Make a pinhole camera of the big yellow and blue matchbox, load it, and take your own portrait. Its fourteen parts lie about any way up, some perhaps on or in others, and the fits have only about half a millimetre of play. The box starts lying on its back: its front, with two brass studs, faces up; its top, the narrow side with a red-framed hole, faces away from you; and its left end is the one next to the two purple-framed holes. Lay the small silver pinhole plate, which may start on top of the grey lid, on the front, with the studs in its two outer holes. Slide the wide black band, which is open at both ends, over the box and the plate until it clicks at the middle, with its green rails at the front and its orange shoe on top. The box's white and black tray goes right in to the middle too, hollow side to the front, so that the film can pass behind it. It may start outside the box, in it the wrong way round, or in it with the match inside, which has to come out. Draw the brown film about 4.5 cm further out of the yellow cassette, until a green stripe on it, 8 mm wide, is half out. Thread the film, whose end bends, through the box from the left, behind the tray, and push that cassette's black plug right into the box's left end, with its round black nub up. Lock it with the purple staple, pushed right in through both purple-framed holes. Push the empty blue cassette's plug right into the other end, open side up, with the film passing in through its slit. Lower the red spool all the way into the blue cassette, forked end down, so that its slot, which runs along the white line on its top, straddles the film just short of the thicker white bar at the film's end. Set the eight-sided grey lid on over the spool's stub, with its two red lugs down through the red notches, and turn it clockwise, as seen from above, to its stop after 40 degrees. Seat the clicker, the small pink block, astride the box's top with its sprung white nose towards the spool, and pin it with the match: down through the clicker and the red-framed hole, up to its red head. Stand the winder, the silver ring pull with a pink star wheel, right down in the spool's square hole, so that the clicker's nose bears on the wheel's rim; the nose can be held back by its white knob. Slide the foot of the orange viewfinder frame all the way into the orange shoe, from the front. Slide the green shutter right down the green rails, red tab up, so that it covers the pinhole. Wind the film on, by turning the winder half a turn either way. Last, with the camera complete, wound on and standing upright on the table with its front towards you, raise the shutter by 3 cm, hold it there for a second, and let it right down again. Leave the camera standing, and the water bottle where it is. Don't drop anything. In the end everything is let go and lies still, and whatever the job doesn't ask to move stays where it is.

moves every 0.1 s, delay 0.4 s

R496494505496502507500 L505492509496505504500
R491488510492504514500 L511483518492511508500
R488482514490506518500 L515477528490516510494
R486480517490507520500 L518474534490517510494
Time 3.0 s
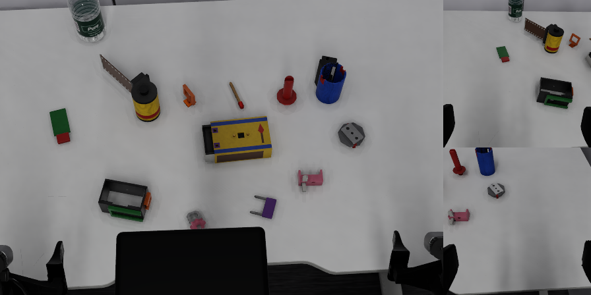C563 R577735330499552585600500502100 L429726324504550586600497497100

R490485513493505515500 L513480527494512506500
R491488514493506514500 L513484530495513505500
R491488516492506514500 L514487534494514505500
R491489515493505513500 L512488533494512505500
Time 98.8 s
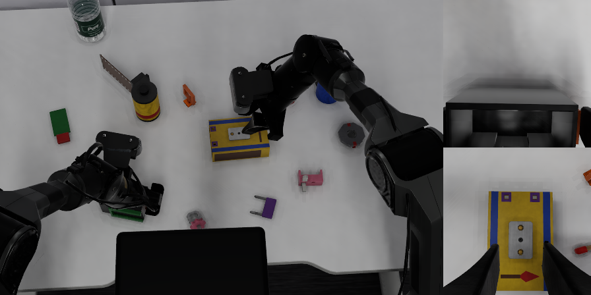C563 R510764393452588495488500599034 L457779363507597525598498479095

L500500500500500500489
L500500500500500500489
L500492500
L500485500
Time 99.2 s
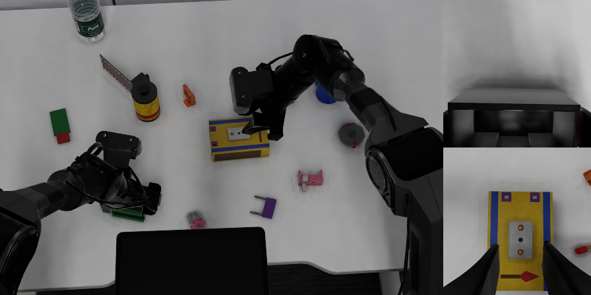C563 R510764393452588495488500599034 L457779363507597525598499479085

L500478500
L501473502
L502478503
L502485502
L502491502
L502492502
L503492503
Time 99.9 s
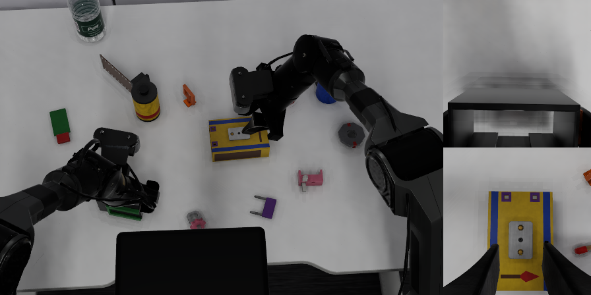C563 R510764393452588495488500599034 L457774363506597524598499479085

L503492503
L502494502
L501497501
hold
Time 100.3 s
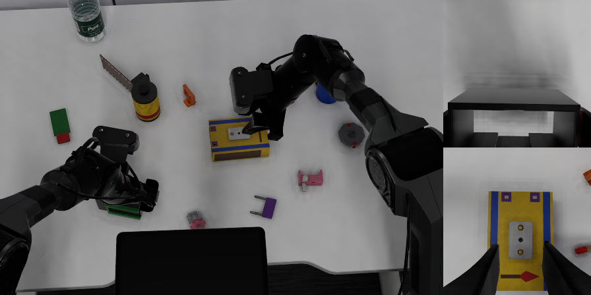C563 R510764393452588495488500599034 L457774363506597524598499479085

hold
hold
R508504500501501495525
R515507501501501490525
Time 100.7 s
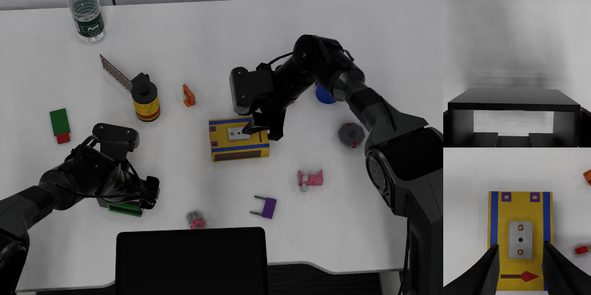C563 R510764393452588495488500599034 L457772363506597524598499479085

R518509501501501488513
R512506500501501491500
R509504499501500493526
R507503499500500493526
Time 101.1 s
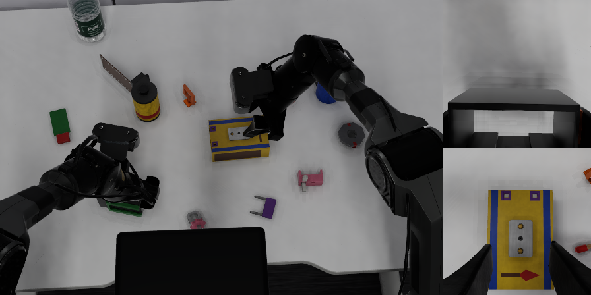C563 R512765393455589495489500599057 L457772363506597524598499479085

R507503499500500493514
R507503499500500493500
R507504498500500494500
R507505498500500494500
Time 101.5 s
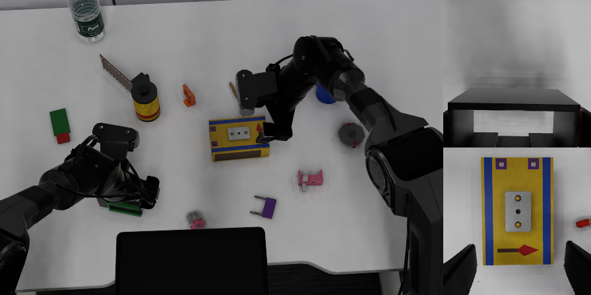C563 R517767394464593497490499600082 L457772363506597524598499479085

R505505498500499494500
R502504498500499496500
R499503497
R498502498
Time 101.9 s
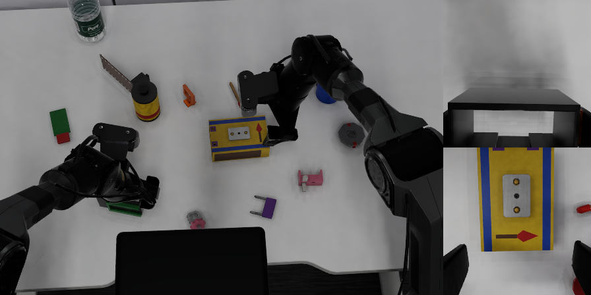C563 R520768395471596498491499600083 L457772363506597524598499479085

R498501498
R498501498
R498501498
R499501498
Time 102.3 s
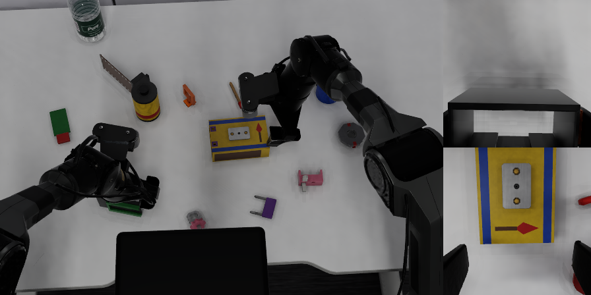C563 R521768395474596499491499600083 L457772363506597524598499479085

hold
hold
hold
R499509499
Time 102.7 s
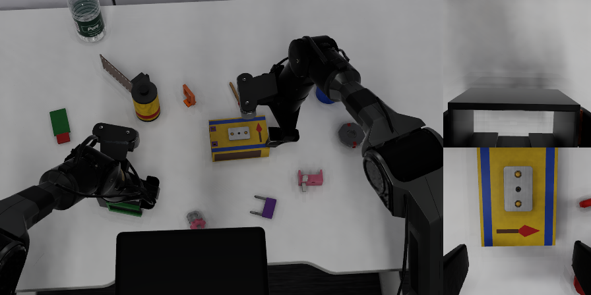C563 R520768394474596498490499600083 L457772363506597524598499479085

R497516499
R497517500
R497516501
R497513503
R496512503
R496511503
R496510503
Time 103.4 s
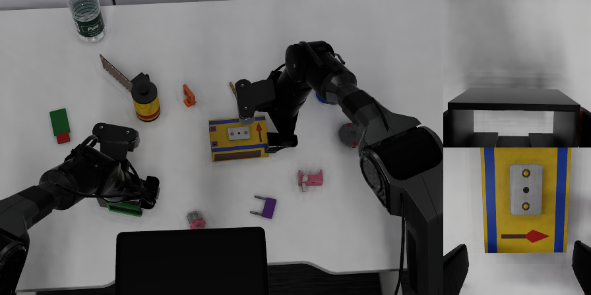C563 R520773393475597496490501599083 L457772363506597524598499479085

R496510502
R496509502
R497508502
R497505502
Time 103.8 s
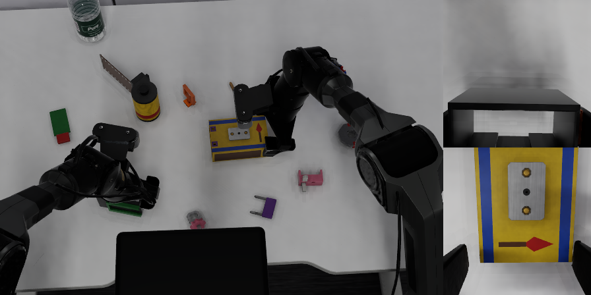C563 R519776393475597497490501600083 L457772363506597524598499479085

R497503502
R497501502
R498501502
R498501502
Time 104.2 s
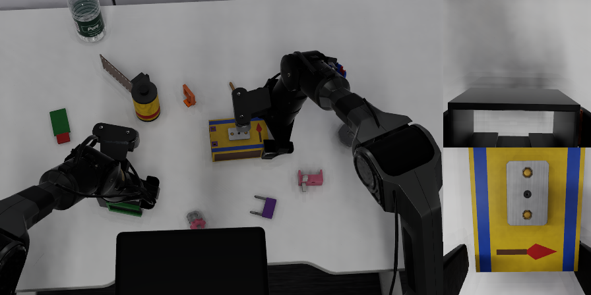C563 R519779393476597497490501600083 L457772363506597524598499479085

R498501502
R498500501
hold
hold
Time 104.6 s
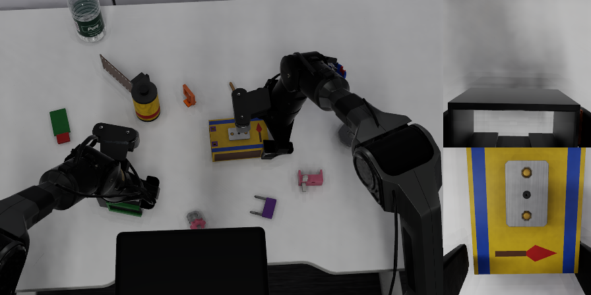C563 R519779393475597497490500600083 L457772363506597524598499479085

R500500500499500500476
R500500500499500500476
R500499500500499500488
R500500500500499500489
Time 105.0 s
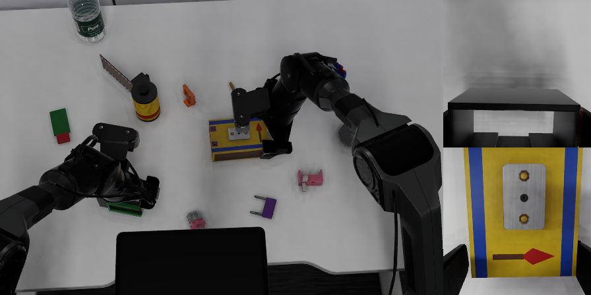C563 R518779394474597498490500600083 L457772363506597524598499479085

R500500500500500500489
R500500500500500500489
R500492500
R500484500
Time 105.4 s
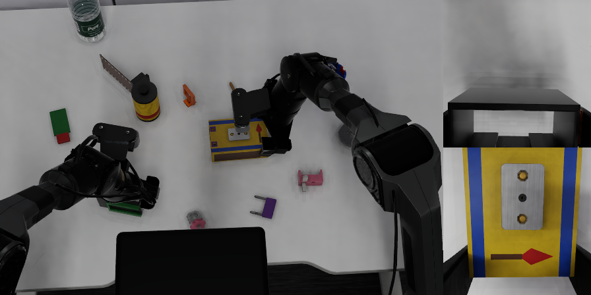C563 R518779394474597498490500600072 L457772363506597524598499479085

R500478500
R500473500
R501476501
R501482502
R501488502
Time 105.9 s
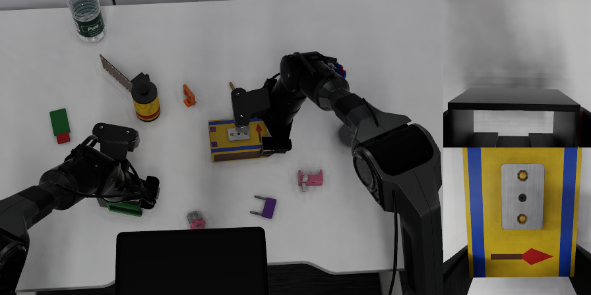C563 R518778393474597496489501599072 L457772363506597524598499479085

R501491502
R501491502
R501491502
R501492502
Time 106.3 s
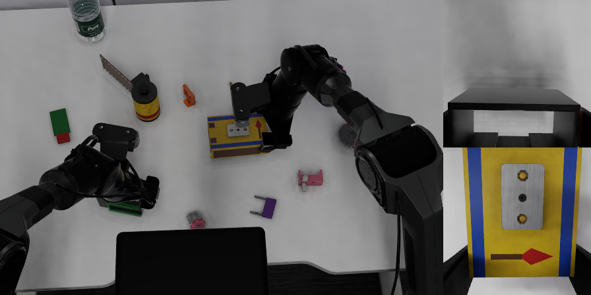C563 R518774393474596496489501599072 L457772363506597524598499479085

R501494501
R501497500
hold
hold
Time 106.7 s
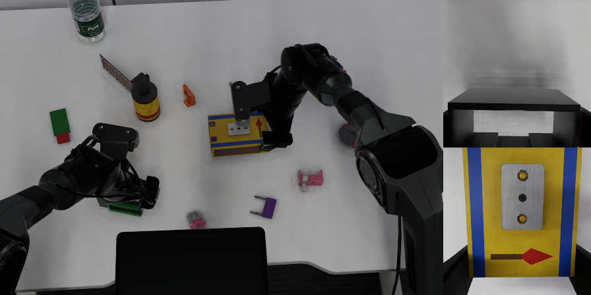C563 R518773394474597497490500599072 L457772363506597524598499479085

hold
hold
R507491492502501504490 L505497502497495497490
R515481484504502507490 L510494504493491493490
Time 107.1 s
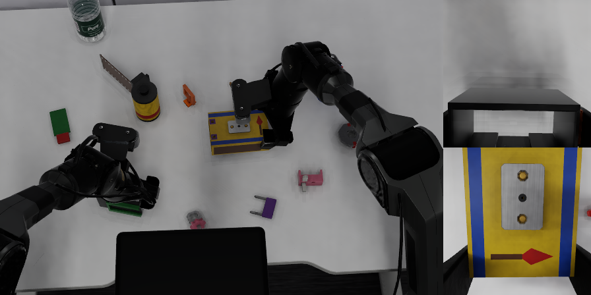C563 R518772394474597498490499599072 L457772363506597524598499479085

R514481485504501507490 L509494503492491494490
R516478488506502510490 L510497501490490493490
R517476487507503511490 L511498499488489492490
R515481489506503510490 L509500499489491494490
R515478489507503510490 L510499500489490493490
R517476487507503511490 L511498500488489492490
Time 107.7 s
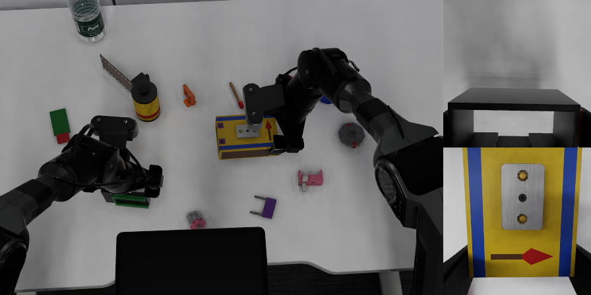C563 R523765388469595500490497599072 L460769366512597521599490490085

R514480489506503509490 L509499500489491493490
R508489496504502506490 L511498500488489492490
R502497501502502503490 L513497500487487491490
R501501503 L515496501485485490490
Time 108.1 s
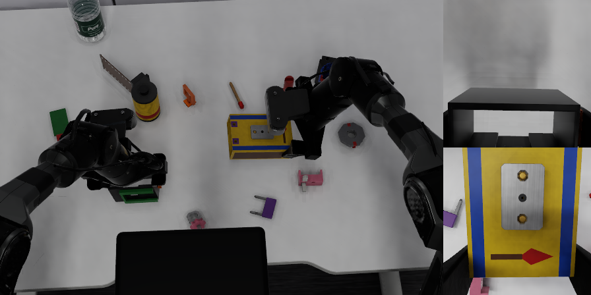C563 R529757382458591506494490599072 L463767367519597513598480503085

R501502504 L517495502484485489490
R501501504 L517495502484484488490
R501501504 L517494501484484488490
R501501503 L517494501484484488490
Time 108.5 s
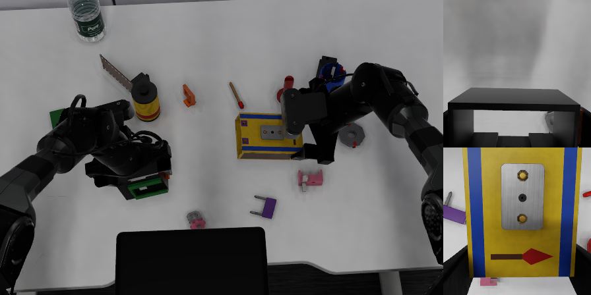C563 R530754380455589509495488599072 L467765369528596506594471519085

R500501502 L518494501484485488490
L518494502484485488490
L518493502484485488490
L518493502484484487490
